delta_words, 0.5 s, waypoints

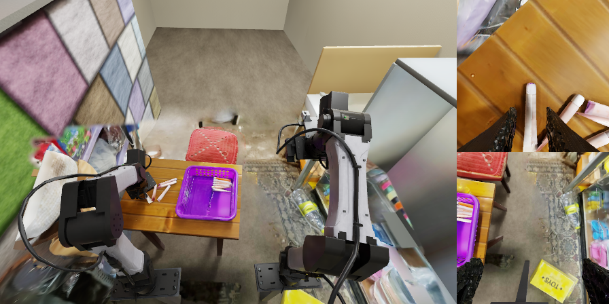R 236 503 413, -2 90 43, 100 1 4, 94. L -347 774 442, -24 93 28, 76 -1 65, 30. Camera 810, 1 76 64, 100 -1 0

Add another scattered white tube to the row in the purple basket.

R right 0 L left 4 down 32 tipaway 1 tipleft 1 close 1
